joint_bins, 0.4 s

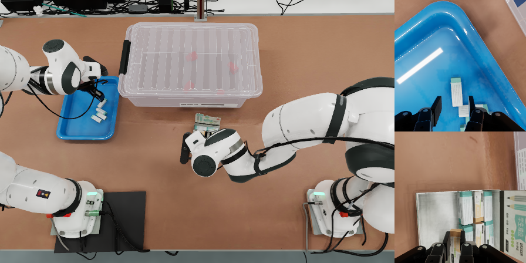R joints 60 26 13 -124 -58 140 40, 227 -12 42, 48 -5 -88, 87 -13 48, 18. L joints -15 7 10 -147 -3 154 33, 448 496 66, -1 -2 -100, -57 -82 2, 42. Camera -82 21 1040, 35 1 -94, 0 -100 -1

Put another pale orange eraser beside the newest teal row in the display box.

129 128 128 128 127 128 130 0 128 128 128 128 128 128 128 119
